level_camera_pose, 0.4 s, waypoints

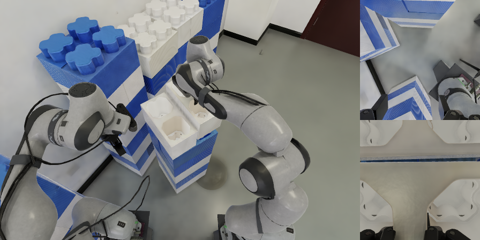R 63 772 629, 0 100 1, -55 -1 84, 28. L -262 725 348, 0 100 0, 59 0 -81, 70. Camera 1752, -1 83 55, 100 1 0
R516693407500600501445499584028 L434681337500600500559500419070

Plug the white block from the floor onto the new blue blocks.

R515695407500600500444500583000
